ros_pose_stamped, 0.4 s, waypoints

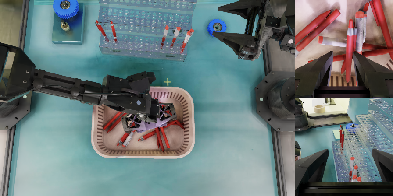R 145 -182 269, 26 96 -12, 96 -26 1, 63. L -81 -25 43, -9 -15 -98, 26 -96 12, 26. Camera -161 6 793, 21 -2 -98, 0 -100 2
right_pose: {position: {x: 0.1451, y: -0.1816, z: 0.2689}, orientation: {x: -0.593, y: -0.456, z: -0.529, w: 0.400}}
right_gripper: {position: 0.0631}
left_pose: {position: {x: -0.0811, y: -0.0246, z: 0.0433}, orientation: {x: 0.988, y: 0.130, z: -0.056, w: 0.068}}
left_gripper: {position: 0.0264}

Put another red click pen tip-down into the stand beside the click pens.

right_pose: {position: {x: 0.1449, y: -0.1815, z: 0.2689}, orientation: {x: -0.594, y: -0.456, z: -0.529, w: 0.399}}
right_gripper: {position: 0.0636}
left_pose: {position: {x: -0.0824, y: -0.0308, z: 0.0395}, orientation: {x: 0.987, y: 0.129, z: -0.061, w: 0.077}}
left_gripper: {position: 0.0259}
